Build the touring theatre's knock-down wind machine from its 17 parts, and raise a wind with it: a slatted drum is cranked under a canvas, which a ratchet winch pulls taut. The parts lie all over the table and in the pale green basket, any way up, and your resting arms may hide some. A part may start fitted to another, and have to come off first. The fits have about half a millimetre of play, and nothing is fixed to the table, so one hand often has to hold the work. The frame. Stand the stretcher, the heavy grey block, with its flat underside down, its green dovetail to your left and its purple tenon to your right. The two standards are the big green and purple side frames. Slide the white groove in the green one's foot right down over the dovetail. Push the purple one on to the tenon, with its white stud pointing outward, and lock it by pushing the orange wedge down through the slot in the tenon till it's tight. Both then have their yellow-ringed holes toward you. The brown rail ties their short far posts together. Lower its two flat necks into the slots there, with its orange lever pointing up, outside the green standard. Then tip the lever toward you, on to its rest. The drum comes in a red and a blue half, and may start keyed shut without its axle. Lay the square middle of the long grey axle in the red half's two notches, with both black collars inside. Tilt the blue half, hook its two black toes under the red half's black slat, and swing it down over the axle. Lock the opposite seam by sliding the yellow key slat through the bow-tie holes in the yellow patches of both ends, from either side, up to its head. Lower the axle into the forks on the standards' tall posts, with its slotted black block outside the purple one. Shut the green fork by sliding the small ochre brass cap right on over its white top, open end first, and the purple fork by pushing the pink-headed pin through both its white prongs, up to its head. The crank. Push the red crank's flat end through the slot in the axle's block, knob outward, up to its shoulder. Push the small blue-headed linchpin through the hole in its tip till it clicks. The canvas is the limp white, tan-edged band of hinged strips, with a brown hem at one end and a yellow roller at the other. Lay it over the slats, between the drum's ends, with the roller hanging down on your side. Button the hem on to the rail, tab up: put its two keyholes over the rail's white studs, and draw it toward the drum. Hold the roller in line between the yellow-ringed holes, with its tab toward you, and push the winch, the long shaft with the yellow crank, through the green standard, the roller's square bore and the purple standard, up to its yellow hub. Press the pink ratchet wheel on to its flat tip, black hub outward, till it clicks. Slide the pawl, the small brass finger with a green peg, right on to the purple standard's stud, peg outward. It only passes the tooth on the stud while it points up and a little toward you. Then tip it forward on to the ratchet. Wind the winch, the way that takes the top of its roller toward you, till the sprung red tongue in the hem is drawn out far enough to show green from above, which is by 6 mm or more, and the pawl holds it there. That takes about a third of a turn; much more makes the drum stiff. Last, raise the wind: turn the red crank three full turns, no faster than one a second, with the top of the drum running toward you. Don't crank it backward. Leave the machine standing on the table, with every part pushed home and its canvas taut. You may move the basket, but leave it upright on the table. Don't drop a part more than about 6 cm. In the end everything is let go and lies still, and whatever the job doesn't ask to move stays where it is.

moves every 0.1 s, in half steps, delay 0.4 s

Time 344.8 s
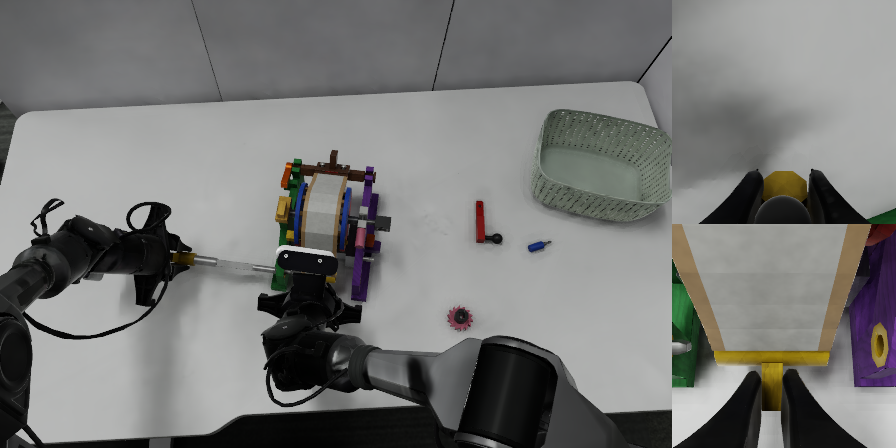C564 R492709321509579561599501485009 L439709333531590531514463592020

hold
hold
hold
hold
L506500500
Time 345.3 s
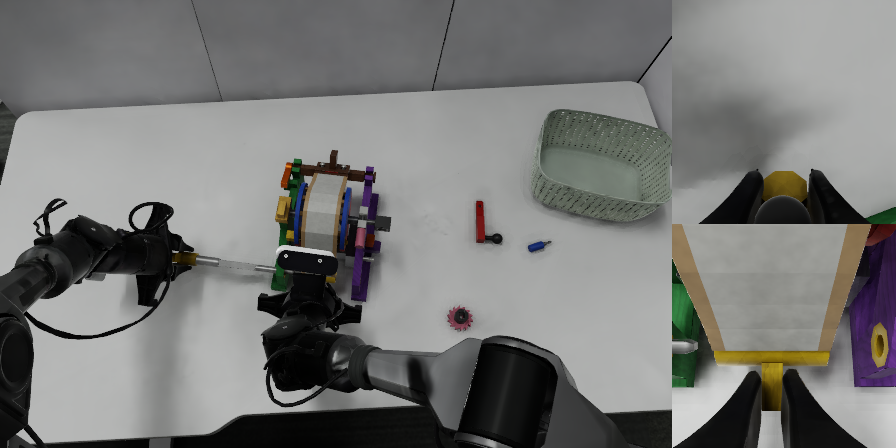C564 R492709321509579561599501485009 L440709333531590531513464592020

L511500498
L510500499
L511500498
L511500498
L514500498
L516500497
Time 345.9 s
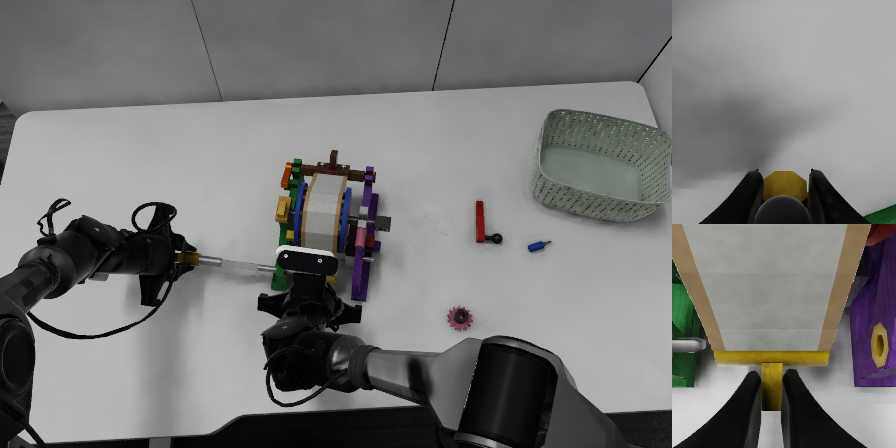C564 R492709321509579561599501485009 L441709332531590531513464592020

L517500498
L511502498
L511502498
L511502498
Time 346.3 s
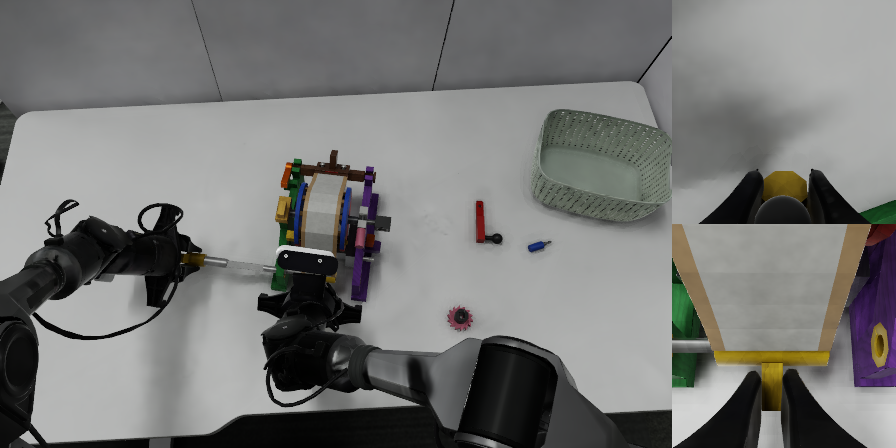C564 R492709321509579561599501485009 L444709332531590531513464592020

L516502497
L516502497
L511502498
L510502499
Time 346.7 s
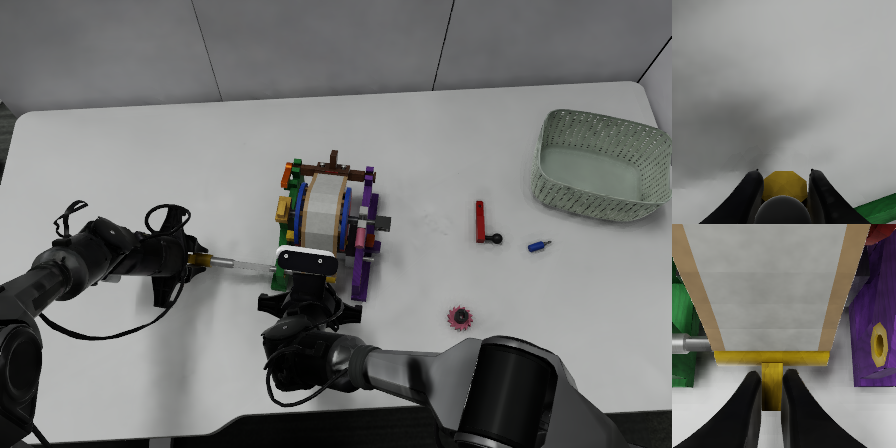C564 R492709321509579561599501485009 L446709332531590531513464592020

L511502498
L514502498
L516502500
L510500499
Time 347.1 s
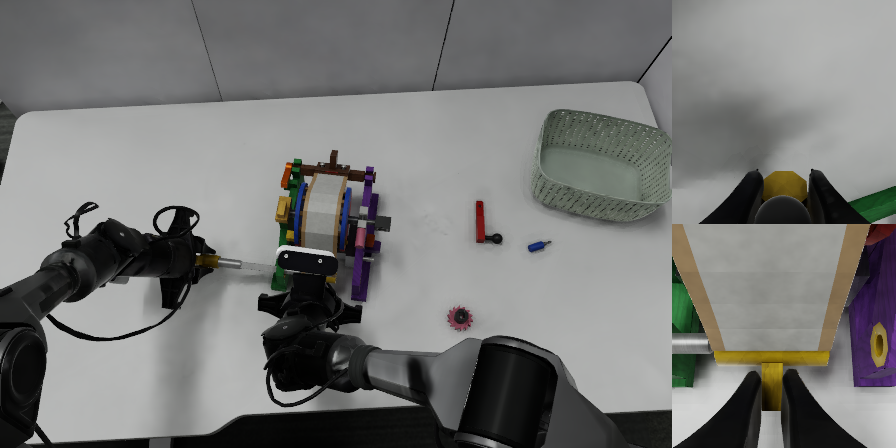C564 R492709321509579561599500485009 L449709331531590531513464592020

L510500499
L511500501
L513502500
L514502498
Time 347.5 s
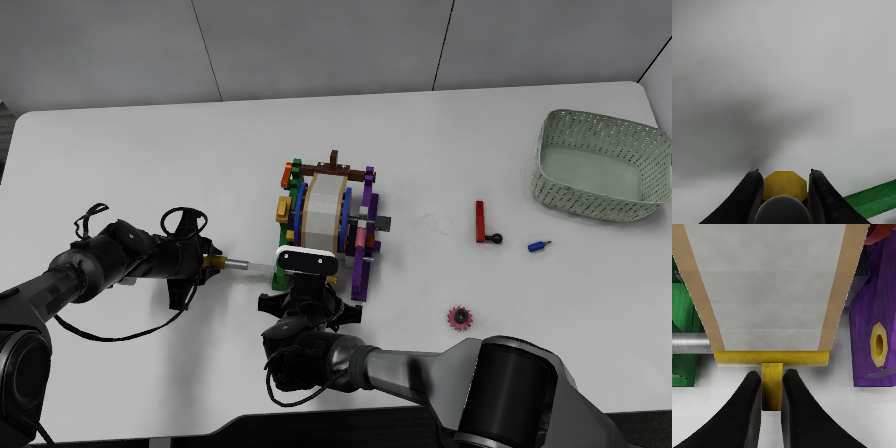C564 R492709321509579561599500485009 L451709331531590531513464592020

L510500499
L510502499
L510502499
L511502501
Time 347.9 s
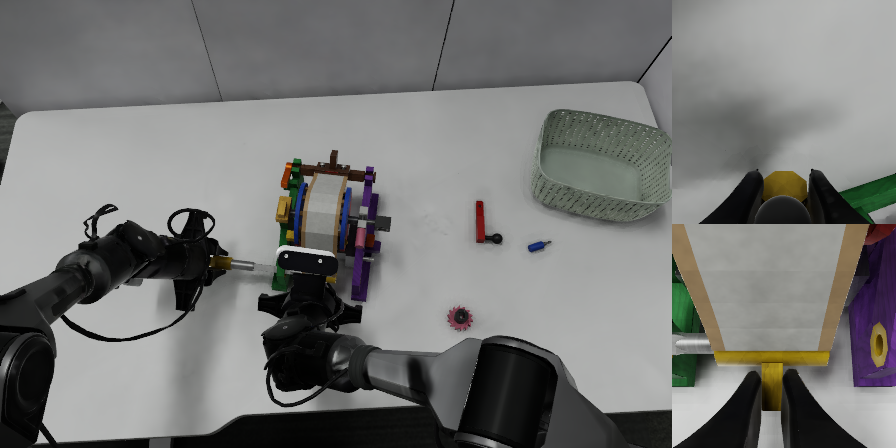C564 R492709321509579561599500485009 L454709330531590531513464592020

L511502501
L510502499
L511502501
L513502500
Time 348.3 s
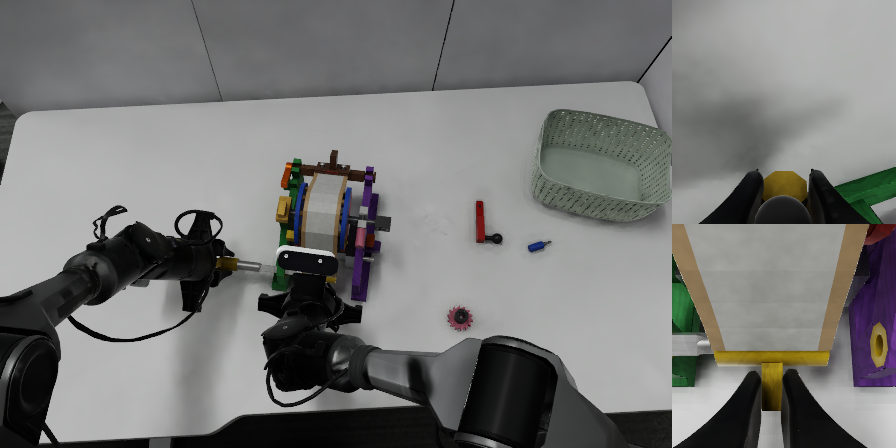C564 R492709321509579561599500485009 L457709330531590531513464592020

L513502500
L508502501
L504502502
hold
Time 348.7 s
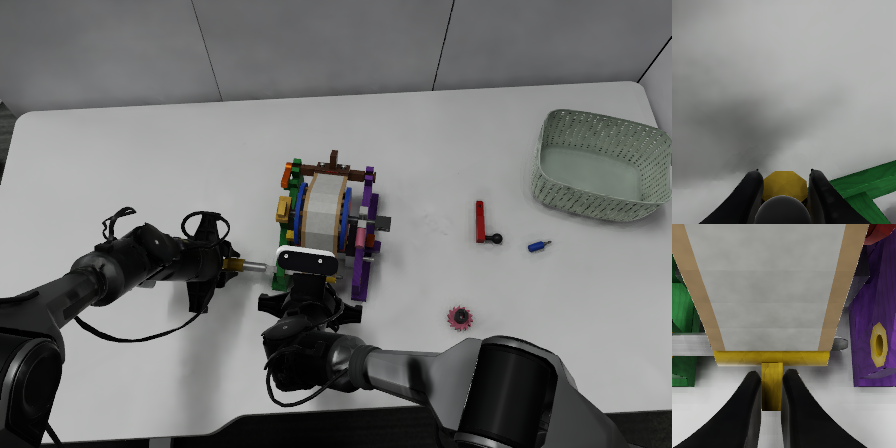C564 R492709321509579561599500485009 L459709330531590531512464592020

L497502503
L497502503
L497502503
L497502503
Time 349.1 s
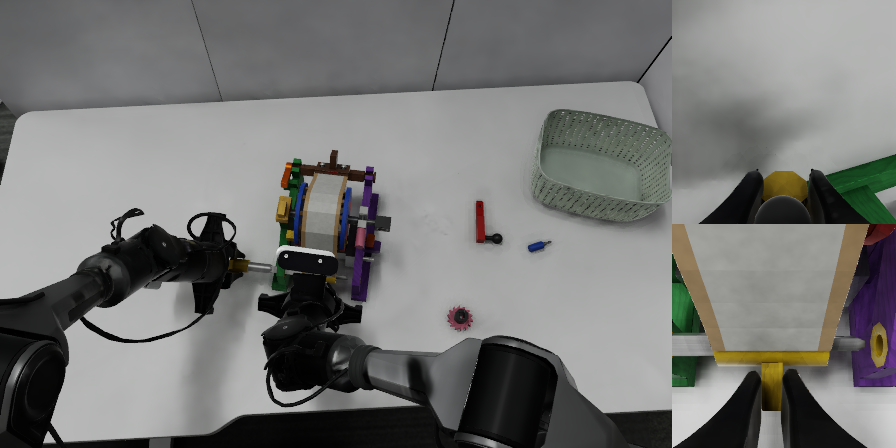C564 R492709321509579561599500485009 L460709329531590531512464592020

L497502503
L497502503
hold
hold
hold
R500500500500500500514
R500500500500500500510
R500500500500500500506
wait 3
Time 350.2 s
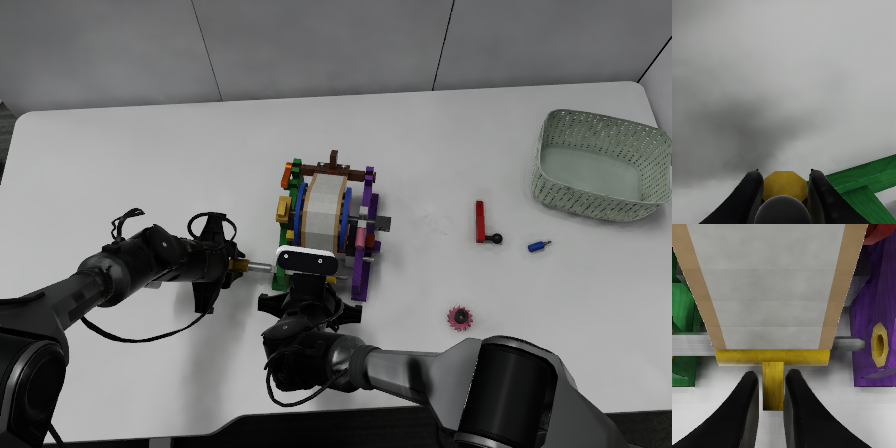C564 R492709321509579561599501485019 L460709330530590531513463592020

R498480486
R497460469
R511458464492500507500
R528468465483498514500
R552488468474498528500
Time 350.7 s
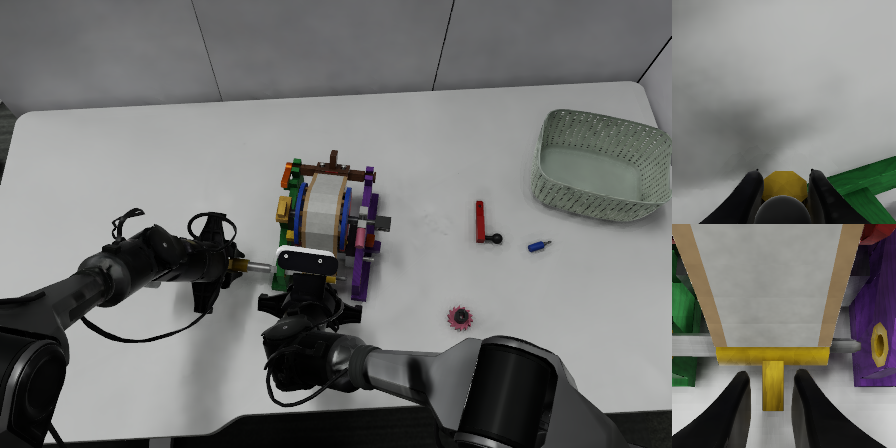C564 R492709321509579561599501485019 L460709330530590531513463592020

R569504473467496541500
R577506473469498553500
R576502469470500560500
R574490463477504565540
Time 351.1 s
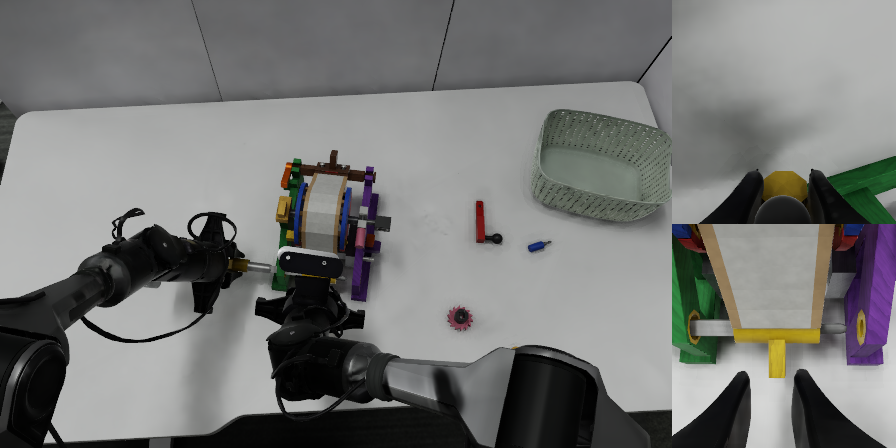C564 R494700316501582557599509486019 L460709330530590531514463592020

R573482459484506567540
R573474459493512569540
R574468460499514569540
R575464462506520569534
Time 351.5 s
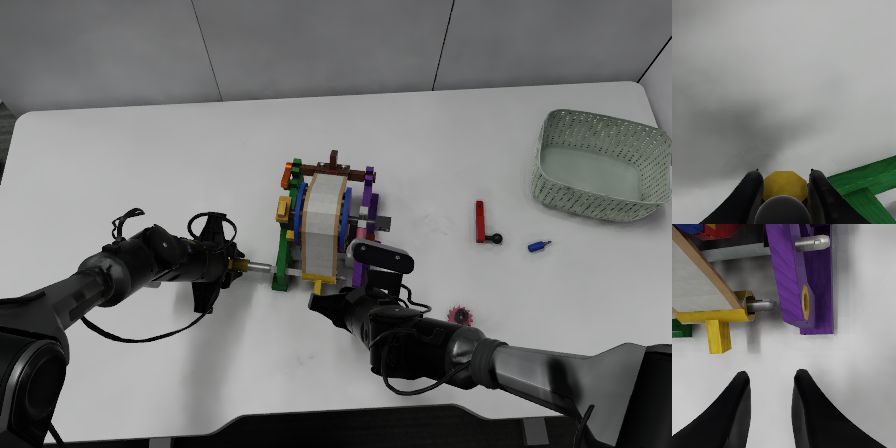C564 R506699312477586545593534483026 L460709330530590531514463592020

R579460463511524567516
R553470478509518545500
R525484492507510523500
R506494500502504509500
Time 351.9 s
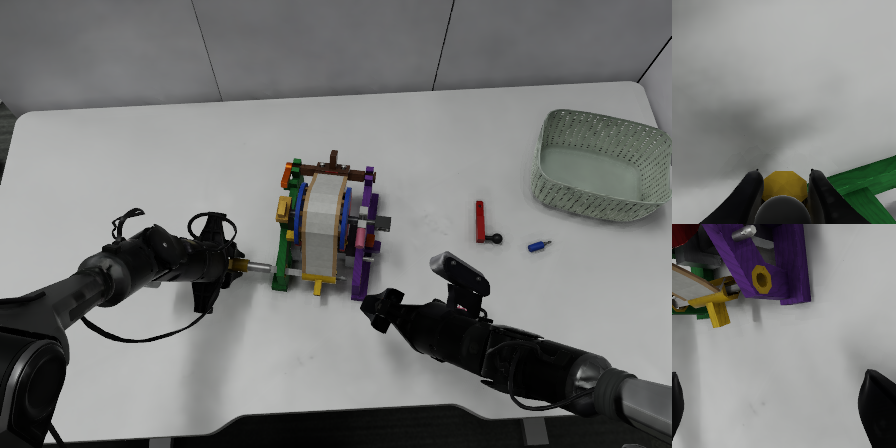C564 R520693304445571545569568475096 L460709330530590531514463592020

R504502502
R506504500
R504504499
R504504499
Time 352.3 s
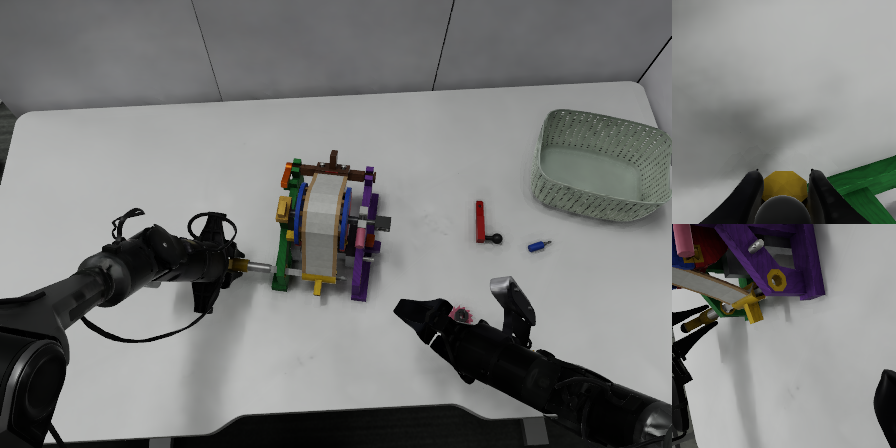C564 R526689301437558552553581474099 L460709330530590531514463592020

R503504500
hold
hold
hold
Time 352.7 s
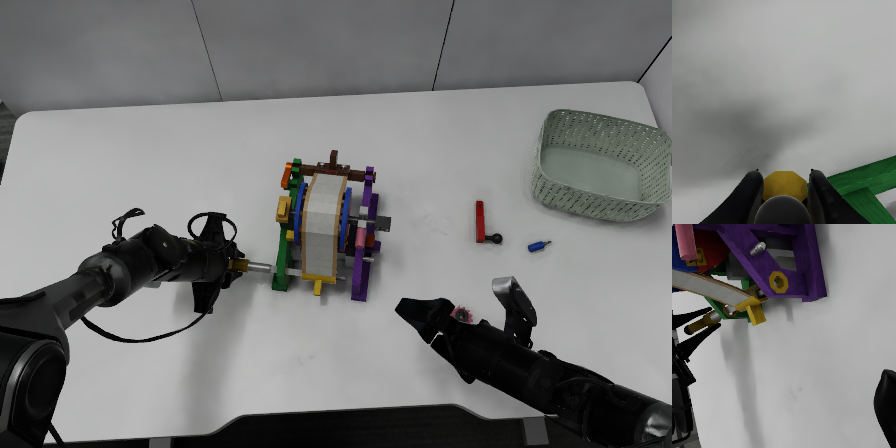C564 R526689301437557552552581474099 L460709330530590531513463592020

hold
L507500499
L513502500499500498490
L514502498
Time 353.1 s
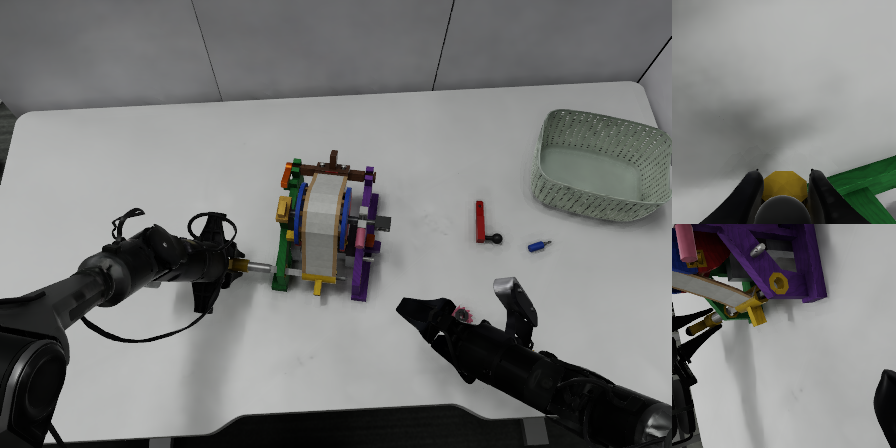C564 R526689302437557553551582474099 L460709330530590531513464592020

L519502497
L521502497
L521500497
L521500497
L523500499
L524500498
L500500500500500500490
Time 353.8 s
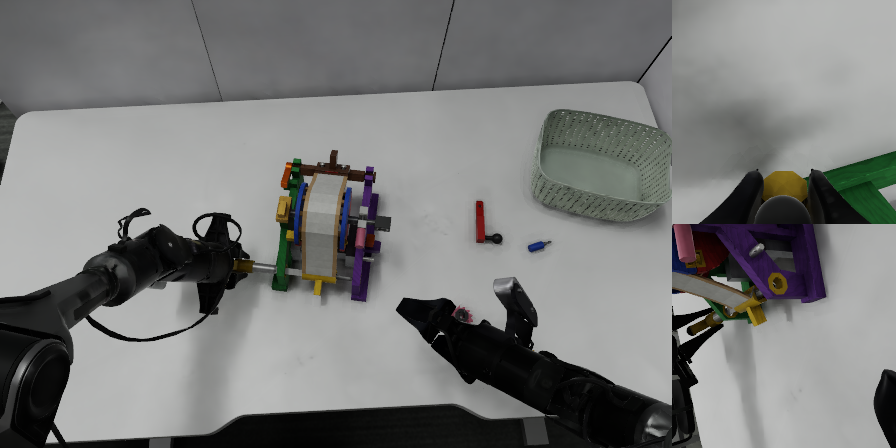C564 R526689302437557553551582474099 L462710329531590530512465593020

L500500500
hold
hold
L504500499
